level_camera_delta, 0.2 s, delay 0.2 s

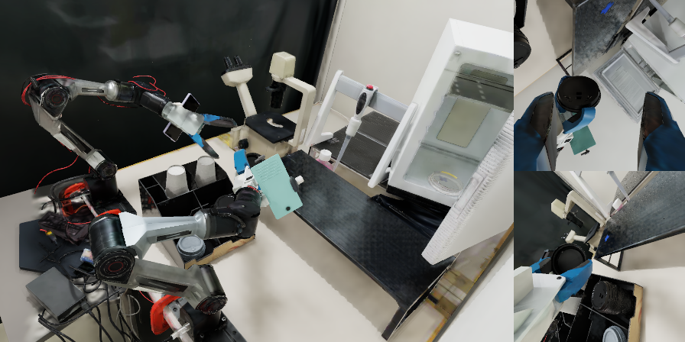R 56 590 789, 15 24 96, 53 80 -29, 84. L -27 562 886, 91 24 -33, 41 -66 63, 96. Camera 847, 7 60 80, 99 -12 0

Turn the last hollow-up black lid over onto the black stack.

R442441570512461514495 L499486513493493496501
